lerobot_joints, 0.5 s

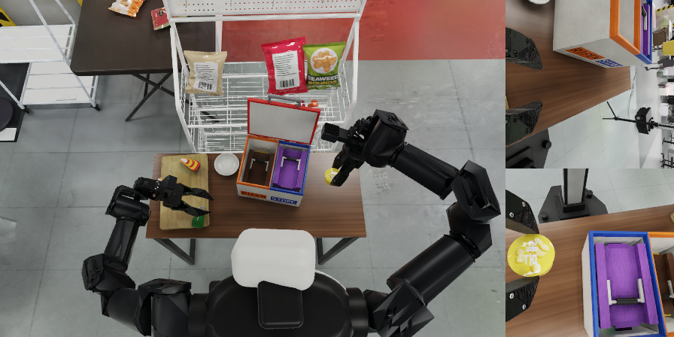R joints -107 -55 108 -102 -43 55 68, 426 -229 220, -20 29 -93, 94 -22 -27, 57. L joints -22 47 -29 -73 18 -14 -85, 377 203 97, -16 -85 -50, -98 18 0, 47. Camera 9 43 1347, 38 0 -93, -3 -100 -1
{"right_j1.pos": -106.8, "right_j2.pos": -55.2, "right_j3.pos": 108.4, "right_j4.pos": -102.4, "right_j5.pos": -42.8, "right_j6.pos": 54.8, "right_j7.pos": 68.2, "right_grip.pos": 60, "left_j1.pos": -21.6, "left_j2.pos": 46.9, "left_j3.pos": -29.2, "left_j4.pos": -72.9, "left_j5.pos": 18.4, "left_j6.pos": -14.2, "left_j7.pos": -84.9, "left_grip.pos": 49}

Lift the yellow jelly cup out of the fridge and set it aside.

{"right_j1.pos": -99.0, "right_j2.pos": -60.4, "right_j3.pos": 108.8, "right_j4.pos": -101.2, "right_j5.pos": -37.5, "right_j6.pos": 47.8, "right_j7.pos": 66.6, "right_grip.pos": 53, "left_j1.pos": -21.6, "left_j2.pos": 46.9, "left_j3.pos": -29.2, "left_j4.pos": -72.9, "left_j5.pos": 18.4, "left_j6.pos": -14.2, "left_j7.pos": -84.9, "left_grip.pos": 49}
